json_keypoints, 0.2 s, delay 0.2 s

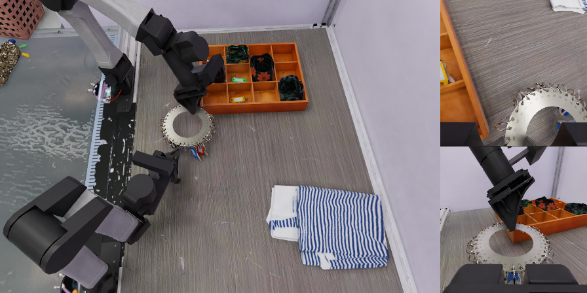R 195 13 67, 40 91 -9, 92 -40 0, 1. L 247 155 82, 41 -38 -83, -41 -89 21, 26. Camera 291 -361 832, 3 45 -89, 100 -7 0
{"right": {"points": [146.8, -96.9, 77.4, 184.9, 16.9, 66.7, 204.3, 8.4, 66.7]}, "left": {"points": [197.9, 201.1, 180.8, 237.9, 134.5, 86.5, 256.7, 175.5, 76.8]}}

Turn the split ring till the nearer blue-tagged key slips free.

{"right": {"points": [148.6, -98.7, 81.6, 187.7, 15.0, 74.6, 206.0, 6.9, 74.5]}, "left": {"points": [200.5, 199.0, 186.6, 248.3, 142.1, 91.8, 256.4, 159.9, 87.4]}}
